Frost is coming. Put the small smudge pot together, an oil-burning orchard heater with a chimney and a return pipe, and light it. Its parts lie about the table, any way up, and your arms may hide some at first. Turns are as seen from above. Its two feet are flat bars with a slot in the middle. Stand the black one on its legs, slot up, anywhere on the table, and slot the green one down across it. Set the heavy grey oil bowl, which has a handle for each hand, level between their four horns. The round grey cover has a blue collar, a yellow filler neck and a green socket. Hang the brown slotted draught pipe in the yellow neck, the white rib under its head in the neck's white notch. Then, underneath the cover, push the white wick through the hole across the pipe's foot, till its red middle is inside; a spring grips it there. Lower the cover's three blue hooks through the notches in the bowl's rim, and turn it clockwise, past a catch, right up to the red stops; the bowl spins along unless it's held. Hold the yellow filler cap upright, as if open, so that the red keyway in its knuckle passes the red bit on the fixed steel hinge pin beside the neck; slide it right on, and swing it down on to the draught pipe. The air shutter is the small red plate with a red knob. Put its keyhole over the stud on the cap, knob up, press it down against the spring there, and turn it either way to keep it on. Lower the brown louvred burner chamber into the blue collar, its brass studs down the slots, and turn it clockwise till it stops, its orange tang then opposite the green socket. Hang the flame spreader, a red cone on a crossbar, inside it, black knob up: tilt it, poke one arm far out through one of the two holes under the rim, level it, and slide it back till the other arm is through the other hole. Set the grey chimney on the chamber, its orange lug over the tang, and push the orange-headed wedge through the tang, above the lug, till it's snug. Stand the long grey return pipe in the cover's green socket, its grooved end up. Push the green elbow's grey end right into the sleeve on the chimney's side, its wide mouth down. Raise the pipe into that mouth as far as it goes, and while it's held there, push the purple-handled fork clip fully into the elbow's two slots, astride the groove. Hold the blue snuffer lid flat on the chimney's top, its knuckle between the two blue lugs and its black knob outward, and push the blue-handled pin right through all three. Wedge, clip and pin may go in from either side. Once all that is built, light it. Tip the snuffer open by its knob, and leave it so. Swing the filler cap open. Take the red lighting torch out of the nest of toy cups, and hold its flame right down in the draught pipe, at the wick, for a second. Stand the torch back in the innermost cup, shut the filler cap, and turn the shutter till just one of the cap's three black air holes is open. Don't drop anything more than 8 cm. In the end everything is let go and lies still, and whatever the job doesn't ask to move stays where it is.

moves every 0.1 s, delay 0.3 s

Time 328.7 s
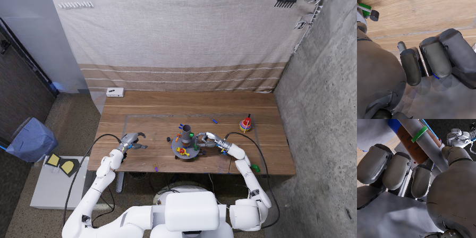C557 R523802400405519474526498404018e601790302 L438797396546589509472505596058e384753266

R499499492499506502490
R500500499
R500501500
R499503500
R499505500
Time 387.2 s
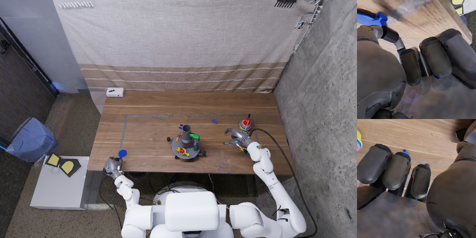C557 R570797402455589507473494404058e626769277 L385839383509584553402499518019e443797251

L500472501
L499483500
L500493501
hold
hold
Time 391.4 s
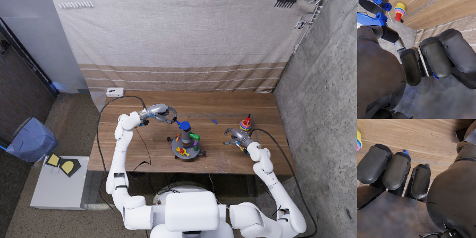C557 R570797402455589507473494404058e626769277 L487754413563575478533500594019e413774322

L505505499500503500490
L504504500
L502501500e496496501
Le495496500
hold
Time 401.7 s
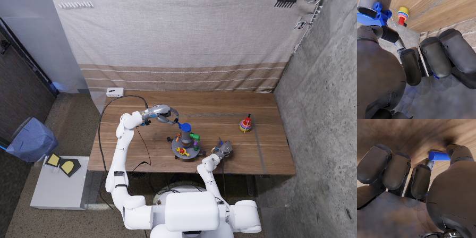C557 R573847417494582557401500489030e553801290 L489758413561576475538500593018e412773324

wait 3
R500488493
R501476485
R501464488505498494500
R498460496509495491500
R494464503510492489500
R495465508512491487500e504501481
R494467510512491486500e504501483
R495473508511492487500
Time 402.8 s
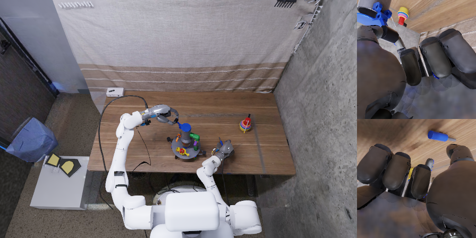C557 R572834414496579562402508484030e557802284 L489758413561576475538500593018e412773324

R496472509511491486500
R494472509511491485500
R492474508511491485500
R490475508511491486500
R490477507511491486500
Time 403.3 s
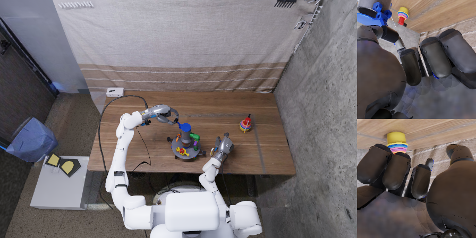C557 R568818419501564577410535472030e563803278 L489758413561576475538500593018e412773324

R489477506511490486500
R488479505510490485500
R487479505511491485500
R485481505511491486500
R485482504510490485500
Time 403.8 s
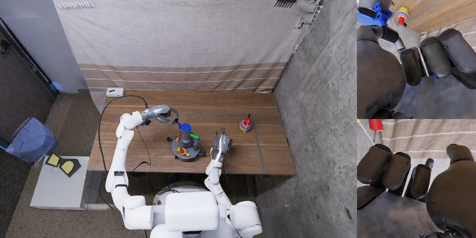C557 R562807422500547588427560467030e573803278 L489758413561576475538500593018e412773324

R486483503510490485500
R486484502510490485500
R484487500509490485500
R485489500509491485500
R491493500506494491500
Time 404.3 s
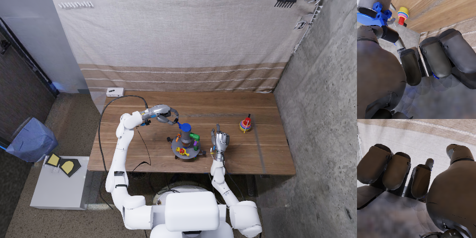C557 R554798424493531595451582470030e583801282 L489758413561576475538500593018e412773324

R492494500505495492500
R490494498506494491500
R491494498505494491500
R495496499503496494500
R495495499504497494500e501499502
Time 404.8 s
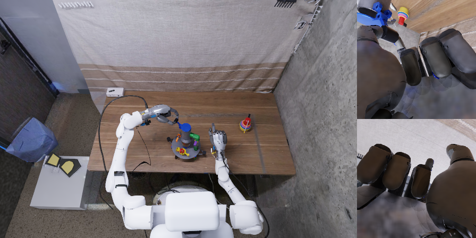C557 R548795423486522597471592475030e590799286 L489758413561576475538500593018e412773324

R493496498504496493500e502499503
R496496499504496493500
R496495499505496492500
R496496499504497494500
R497497499502498497500
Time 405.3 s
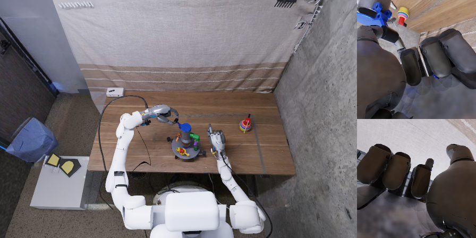C557 R544794422480518596484596478030e593797288 L489758413561576475538500593018e412773324

R499497499
R500497500
R500497500
R500497500
hold
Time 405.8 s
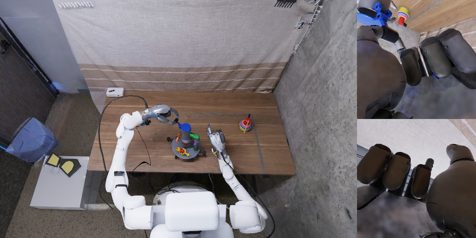C557 R543794422478517596491598481030e595796289 L489758413561576475538500593018e412773324

hold
R495500498503496493500
R489501496505492487500
R489504496505490485500
R489506496505490484500
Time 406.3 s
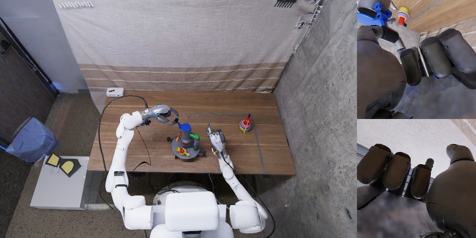C557 R542793422477515596494598483030e596796290 L489758413561576475538500593018e412773324

R491508496504491483500
R492509495504491484500
R494511495504491484500
R495513496503491483500
R498514496502492483500
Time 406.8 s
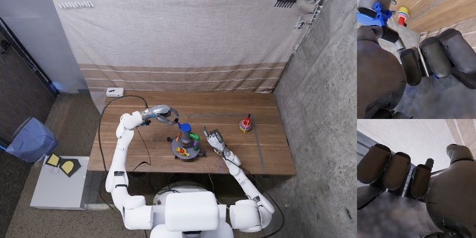C557 R537796419465515593524597494030e604790296 L489758413561576475538500593018e412773324

R500514495501492483500
R502516495500492482500
R504516495501492482500
R506517496500493483500
R509519496499493483500
